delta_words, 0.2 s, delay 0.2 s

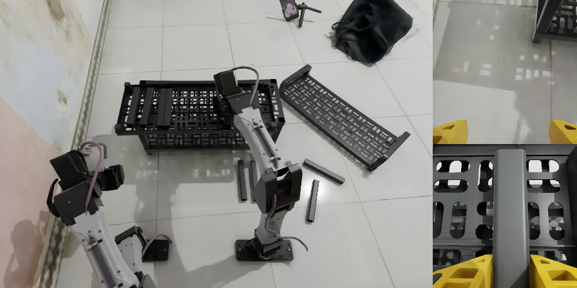R 46 689 573, -3 77 64, 100 1 4, 22. L -324 686 305, -11 76 63, 98 0 17, 53. Camera 940, 1 86 51, 100 -2 0

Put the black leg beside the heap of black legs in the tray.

R right 4 down 1 tipnear 1 cw 1 tipright 1 close 4 L tipaway 0 close 1
